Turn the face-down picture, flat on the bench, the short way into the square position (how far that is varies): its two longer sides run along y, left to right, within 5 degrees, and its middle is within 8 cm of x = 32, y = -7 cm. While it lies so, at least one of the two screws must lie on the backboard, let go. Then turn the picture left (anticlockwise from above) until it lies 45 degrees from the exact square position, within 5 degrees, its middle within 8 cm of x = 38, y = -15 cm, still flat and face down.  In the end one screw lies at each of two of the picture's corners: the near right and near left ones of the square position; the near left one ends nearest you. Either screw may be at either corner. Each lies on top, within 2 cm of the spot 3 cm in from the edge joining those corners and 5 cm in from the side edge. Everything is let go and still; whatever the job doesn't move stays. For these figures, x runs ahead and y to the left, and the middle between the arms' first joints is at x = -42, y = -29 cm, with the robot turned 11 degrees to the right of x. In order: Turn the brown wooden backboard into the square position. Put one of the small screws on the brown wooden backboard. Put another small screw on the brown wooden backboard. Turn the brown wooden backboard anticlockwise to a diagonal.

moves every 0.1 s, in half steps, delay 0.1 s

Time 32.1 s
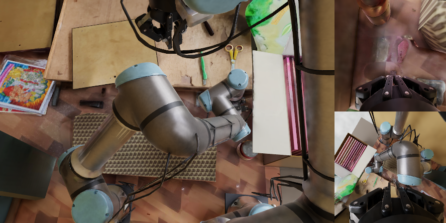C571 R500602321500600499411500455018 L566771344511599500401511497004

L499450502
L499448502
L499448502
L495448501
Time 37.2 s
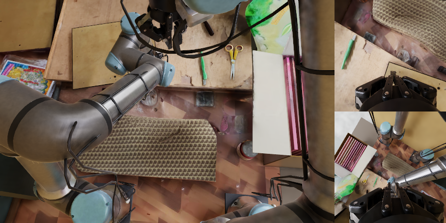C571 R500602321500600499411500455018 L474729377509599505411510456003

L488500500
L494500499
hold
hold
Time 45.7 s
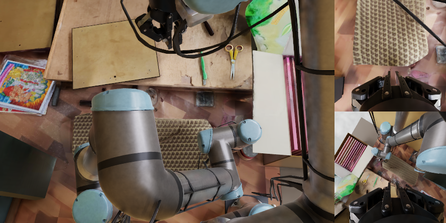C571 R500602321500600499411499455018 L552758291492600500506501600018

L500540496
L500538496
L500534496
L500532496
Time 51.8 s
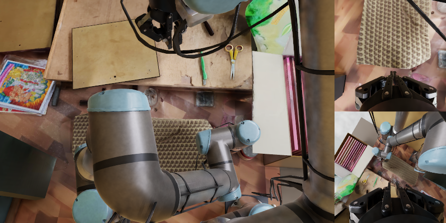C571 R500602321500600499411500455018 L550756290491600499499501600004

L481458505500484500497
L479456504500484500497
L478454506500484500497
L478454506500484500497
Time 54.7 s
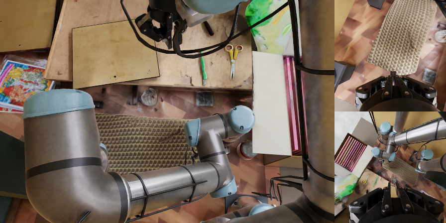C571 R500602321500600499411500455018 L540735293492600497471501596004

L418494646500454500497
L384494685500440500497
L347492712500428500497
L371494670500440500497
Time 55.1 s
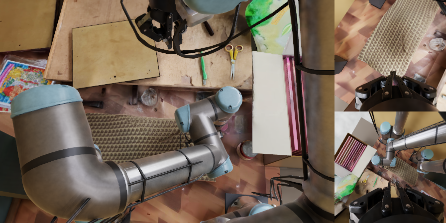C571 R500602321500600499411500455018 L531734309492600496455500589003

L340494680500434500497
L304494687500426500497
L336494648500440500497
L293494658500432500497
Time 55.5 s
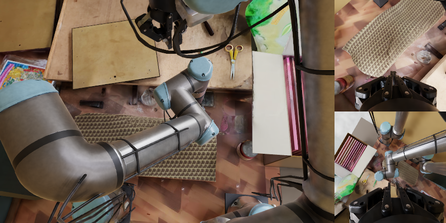C571 R500602321500600499411500455018 L512733332494600494432500573003

L255492656500424500497
L297494623500438500497
L256492622500428500497
L317496584500448500497
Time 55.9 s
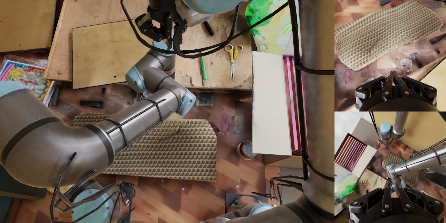C571 R500602321500600499411500455018 L487732350496600492414500550003

L275494582500438500497
L237494575500430500497
L282494557500442500497
L251494548498436499497
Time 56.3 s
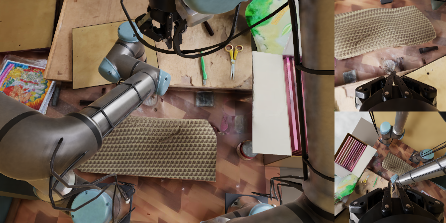C571 R500602321500600499411500455018 L460731361498600492404500526003

L237494531498432499497
L290496519498446499497
L279494506500444500497
L284494493500446500497
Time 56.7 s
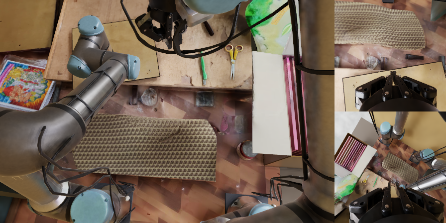C571 R500602321500600499411500455018 L431730365501600491400501500003

L290494483500448500497
L311496479500454500497
L357498480500464500497
L405500484500476500497
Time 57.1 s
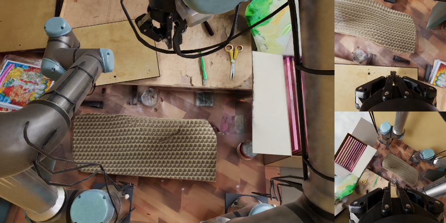C571 R500602321500600499411500455018 L406729364502600492402501479003

L446500490500486500497
L472502496498494499497
L488502497
L496502500
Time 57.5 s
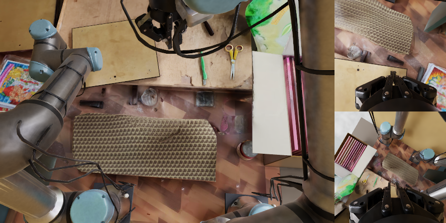C571 R500602321500600499411500455018 L397729362503600492404501472003

hold
hold
hold
hold
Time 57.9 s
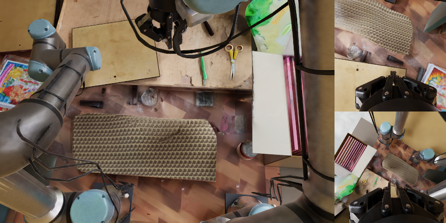C571 R500602321500600499411499455018 L397729362503600491404501472003

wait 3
L500510500
L500520500
L500530500
L501532498
L501530498
L501528498
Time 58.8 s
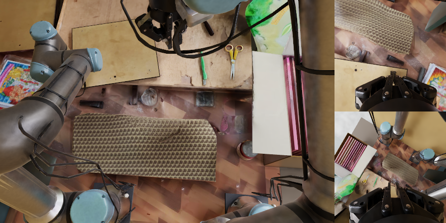C571 R500602321500600499411500455018 L397732363503600491404501472003

L501522498
L501518498
L501512498499500502515
L500508500499500502515
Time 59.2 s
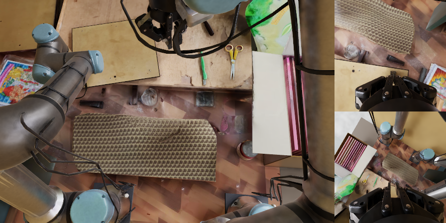C571 R500602321500600499411500455018 L397735362503600491404501472003

L500504500499500502515
L500502500500500500515
L500502500500500500512
hold
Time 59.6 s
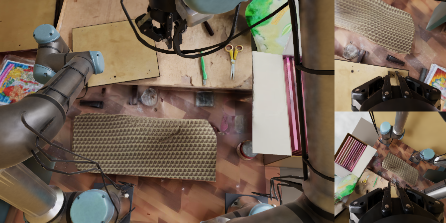C571 R500602321500600499411500455018 L397735362503600491404500472018

hold
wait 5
L500488500500500500540
L500474500500500500540
L500464500500500500540
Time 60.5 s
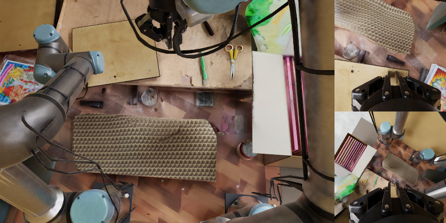C571 R500602321500600499411499455018 L397735362503600491404500472018

L501452503502500501540
L501448503502500501540
L499458502502500501540
L499470502502500501532
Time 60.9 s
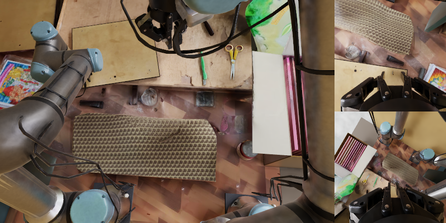C571 R500602321500600499411499455018 L397731362503600491404500472057

L499480502502500501530
L499488502500500500527
L501492503500500500516
L501494503
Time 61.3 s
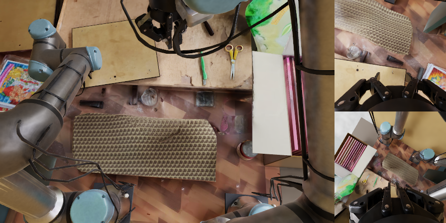C571 R500602321500600499411499455018 L397729362503600491404500472086

L501494503
L501496503
hold
hold
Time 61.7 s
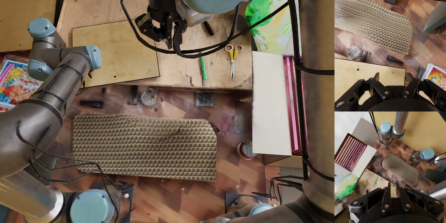C571 R500602321500600499411499455018 L397728362503600491404500472088

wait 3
L499500506500498500500
L495498525502494501500
L487496555502488501500
L479494587502482501500
L470492624502474504500
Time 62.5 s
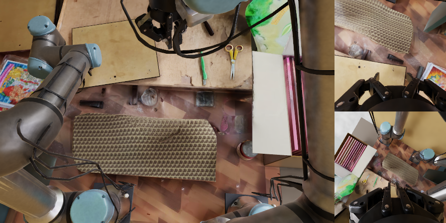C571 R500602321500600499411499455018 L397727366503600492405500470088

L462492654502468504500
L452494678502462504500
L445500695504458505500
L438506702504454505500
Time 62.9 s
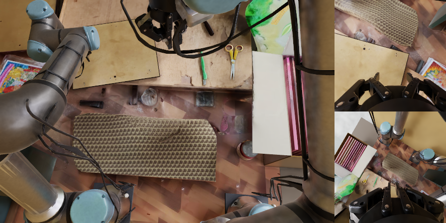C571 R500602321500600499411499455018 L393726383502600494409500458088

L435512705505452503500
L431518698505452503500
L429526687505452503500
L430530672505452503500
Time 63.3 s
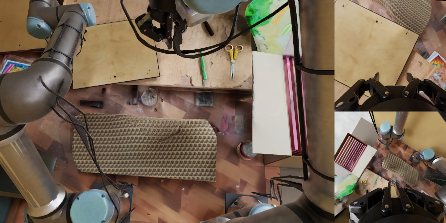C571 R500602321500600499411499455018 L386726408502600496419499442088

L432534653505456503500
L437536630503460502500
L445536607503464502500
L453532581502470501500
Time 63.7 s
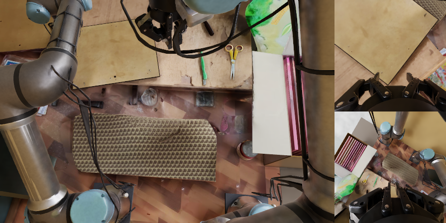C571 R500602321500600499411499455018 L378729428501600499431500427088

L465526556502478501500
L476520534499486502500
L485514519499492502500
L491510508
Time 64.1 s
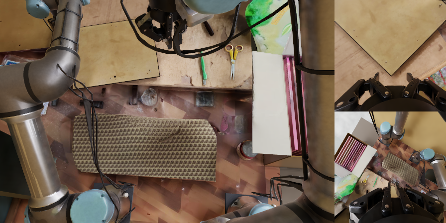C571 R500602321500600499411499455018 L374732436501600500439501421088

L494508503
L496508500
L497508498
L497506498
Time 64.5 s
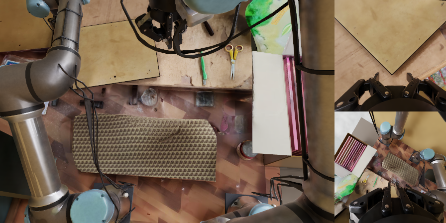C571 R500602321500600499411499455018 L373732437500600500440500420088

L497504498
L497502498
hold
hold
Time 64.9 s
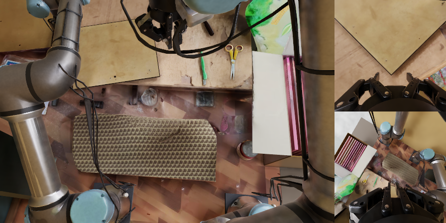C571 R500602321500600499411499455018 L373733437500600500440500420088

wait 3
R496508507
R488526525500502500500
R473556554500506500500
R458594589500508500500
R440634620500512500500
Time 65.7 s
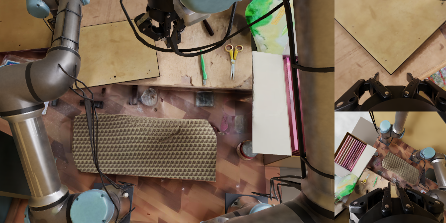C571 R499605324500600500410500455018 L372733436500600500440500420088

R426676644500514500500
R413718658500518500500
R431680624500514500500
R425708621500516500500
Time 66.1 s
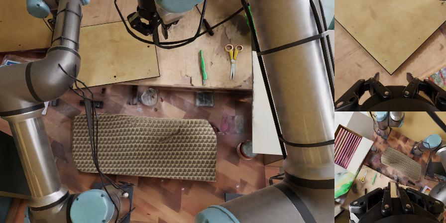C571 R491624340500600500408500461018 L372733436500600500440500420088

R424738615500518500500
R439694589500514500500
R434730586500516500500
R433756577500518500500
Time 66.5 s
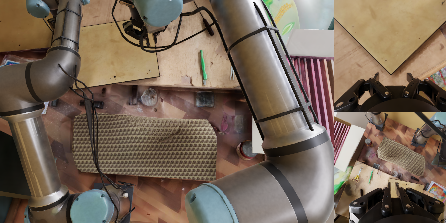C571 R482649354500600500406500467018 L372733436500600500440500420088

R447710555500514500500
R445736547500516500500
R449752533500516500500
R460702521500514500500
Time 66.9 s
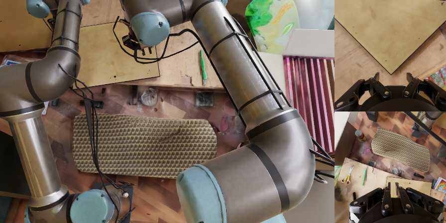C571 R475676362500600500404500473018 L372733436500600500440500420088

R462716510500514500500
R467718497500514500500
R470720487500514500500
R475710479500514500500
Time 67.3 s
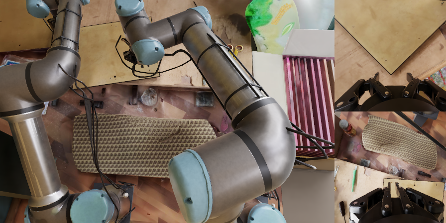C571 R470703364500600500402500479018 L372733436500600500440500420088

R482678476498512499500
R488634477498510499500
R492588482498506499500
R495552488
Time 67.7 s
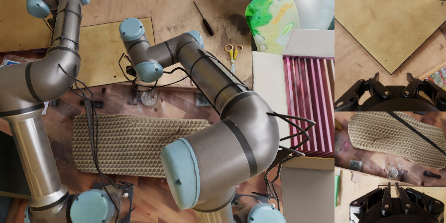C571 R468724362500600500401500484018 L372733436500600500440500420088

R498528492
R499514495
R499508497
R499504497
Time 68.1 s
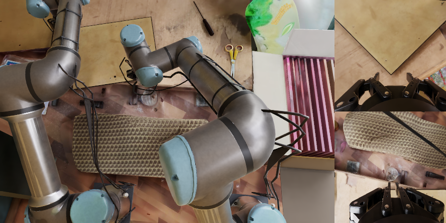C571 R468729361500600500401500485018 L372733436500600500440500420088

hold
hold
hold
hold
R502510501500500500482 L502512501
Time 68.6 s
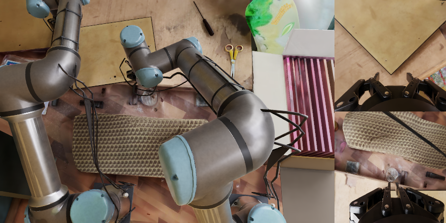C571 R467729361500600500401500485018 L372733436500600500440500420088

R502522501500500500482 L503524502
R502534501500500500482 L503536502
R503542502 L504548500
R503546502502502501488 L505556499
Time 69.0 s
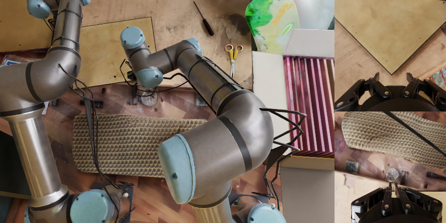C571 R467732361500600499401500485006 L373734437500600500440500420088

R504548500 L505556499
R504550500 L507558500
R506546501 L504554500
R503534511 L514542492
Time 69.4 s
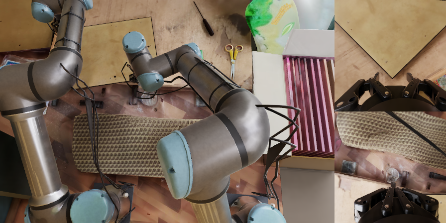C571 R468737360500600500401500486000 L373740437500600500440500420088

R501522519 L522530485
R498512527 L529520478
R497504529 L529510478
R507502532500496500500 L519502479500498500500
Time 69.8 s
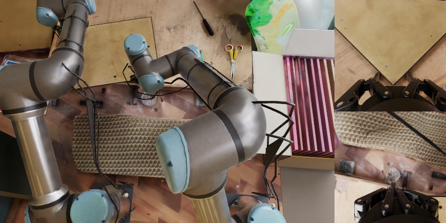C571 R468741362500600500401500486000 L375744436500600500440500420088

R515500534500492500500 L511500481500494500500
R525500537500488500500 L504500481500490500500
R528500539500486500500 L499500481500486500500
R532500541500484500500 L498500480500484500500
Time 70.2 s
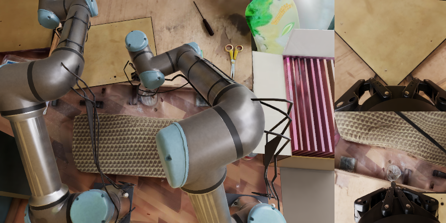C571 R469741365500600500401500483000 L377744433500600500442500419088

R533498542500484500500 L496500479500482500500
R532498541500484500500 L493500480500482500500
R532498541500484500500 L493500480500482500500
R532498541500484500500 L494500478500484500500
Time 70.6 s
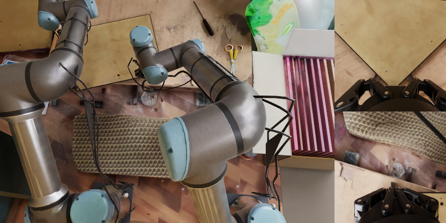C571 R473741370500600500403500477000 L377744431500600500447500415088

R531498543500482500500 L494500478500484500500
R532498544500482500500 L495500476500484500500
R532498544500482500500 L495500476500482500500
R532498544500484500500 L495502476500482500500
